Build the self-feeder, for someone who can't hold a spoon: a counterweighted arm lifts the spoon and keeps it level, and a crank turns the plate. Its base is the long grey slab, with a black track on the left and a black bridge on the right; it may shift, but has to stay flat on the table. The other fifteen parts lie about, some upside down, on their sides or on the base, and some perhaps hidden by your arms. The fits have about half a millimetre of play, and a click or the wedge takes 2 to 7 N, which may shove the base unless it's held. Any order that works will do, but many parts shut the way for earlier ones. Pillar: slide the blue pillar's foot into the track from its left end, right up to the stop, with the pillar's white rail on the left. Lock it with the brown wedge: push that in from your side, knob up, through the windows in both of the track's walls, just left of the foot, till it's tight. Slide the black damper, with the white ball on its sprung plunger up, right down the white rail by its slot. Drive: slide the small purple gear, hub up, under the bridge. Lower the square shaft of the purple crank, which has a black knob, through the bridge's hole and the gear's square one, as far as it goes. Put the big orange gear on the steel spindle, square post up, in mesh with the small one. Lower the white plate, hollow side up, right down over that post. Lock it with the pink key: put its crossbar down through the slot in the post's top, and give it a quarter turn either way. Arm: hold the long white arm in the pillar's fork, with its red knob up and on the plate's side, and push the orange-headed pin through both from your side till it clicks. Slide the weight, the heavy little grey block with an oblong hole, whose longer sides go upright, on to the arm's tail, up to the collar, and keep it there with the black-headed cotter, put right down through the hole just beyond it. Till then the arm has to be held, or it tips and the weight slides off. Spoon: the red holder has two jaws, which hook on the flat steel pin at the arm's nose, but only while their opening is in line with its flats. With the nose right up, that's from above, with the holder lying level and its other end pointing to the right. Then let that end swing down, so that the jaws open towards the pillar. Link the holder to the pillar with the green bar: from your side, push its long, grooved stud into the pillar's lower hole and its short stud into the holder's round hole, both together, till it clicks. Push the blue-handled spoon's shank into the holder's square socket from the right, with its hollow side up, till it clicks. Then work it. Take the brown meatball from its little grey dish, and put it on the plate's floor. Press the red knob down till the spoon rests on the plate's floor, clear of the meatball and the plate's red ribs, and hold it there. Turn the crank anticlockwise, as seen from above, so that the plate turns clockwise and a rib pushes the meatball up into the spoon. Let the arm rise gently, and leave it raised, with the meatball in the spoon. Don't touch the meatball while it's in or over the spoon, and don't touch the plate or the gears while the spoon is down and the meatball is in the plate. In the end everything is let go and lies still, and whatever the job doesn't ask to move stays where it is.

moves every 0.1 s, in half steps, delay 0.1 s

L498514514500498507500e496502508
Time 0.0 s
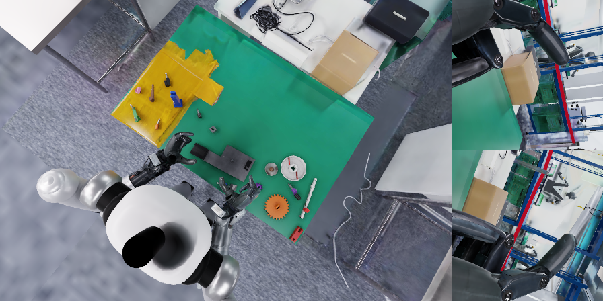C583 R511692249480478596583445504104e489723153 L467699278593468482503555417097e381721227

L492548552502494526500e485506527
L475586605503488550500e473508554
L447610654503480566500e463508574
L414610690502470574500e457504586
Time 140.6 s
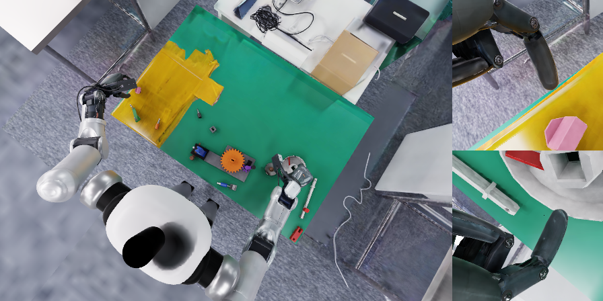C583 R585765261517598509585481550061e533713181 L377760363538592500481507402055e365713278

R505516504
R506512505
R508516507
R506516505
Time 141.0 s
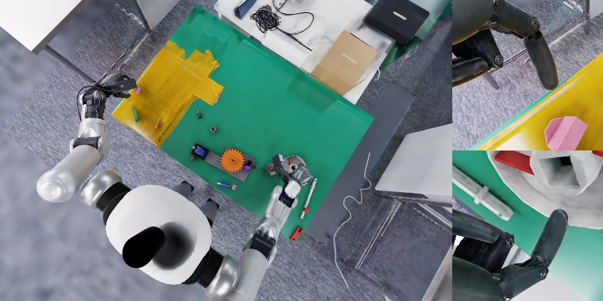C583 R587769261517598509585481549061e533711184 L377760363538592500481507402055e365713278

R505512506500498500489
R506512505500498500489
R506514505500498500495
R505510504
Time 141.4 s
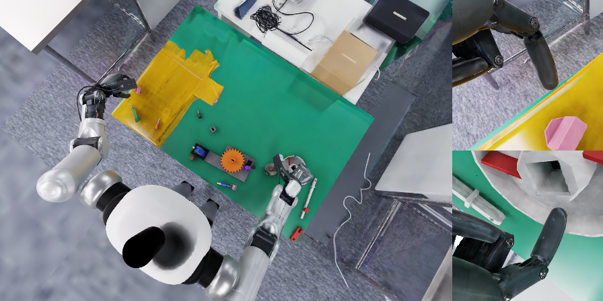C583 R588772262516598510585481550055e535709188 L377760363538592500481507402055e365713278

R501506504498500501489
R498502504500500500489
R498500504500500500484
R501500502500500500489
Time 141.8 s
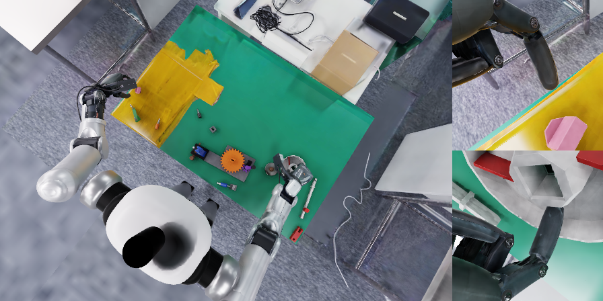C583 R588773263516598509585481550043e535707190 L377760363538592500481507402055e365713278

R501498502500500500491
R500498500500498500491
R500500500500498500491
R502490499
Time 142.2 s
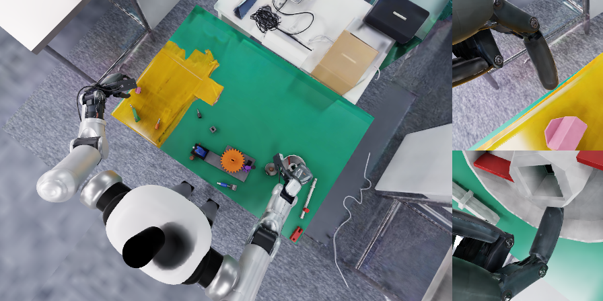C583 R588773263516598509585481550043e535707190 L377760363538592500481507402055e365713278

R501474502
R500470500
R500472497
R500484497
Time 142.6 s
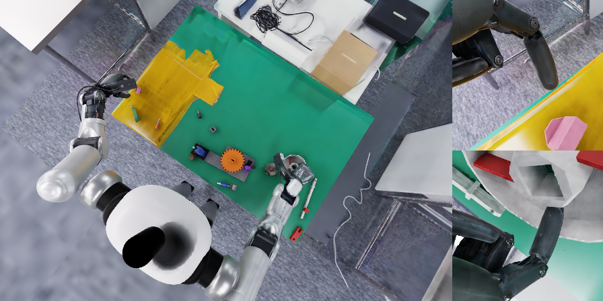C583 R588768263516598509584481551043e535709187 L377760363538592500481507402055e365713278

R503494498
hold
hold
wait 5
R488492514502498499490e496502501
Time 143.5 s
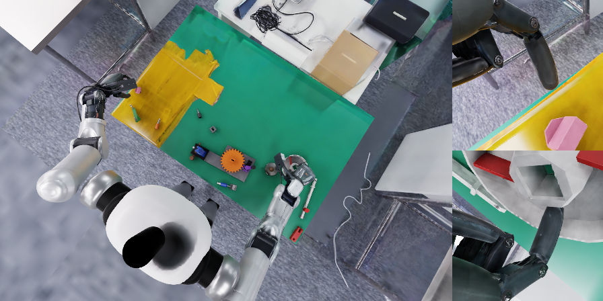C583 R588767263516598509584481550043e535710185 L377760363538592500481507402055e365713278

R457468546507488492490e485506504
R415438586513476485490e470512508
R370414613520466480490e460514513
R336394618525462481490e453514514
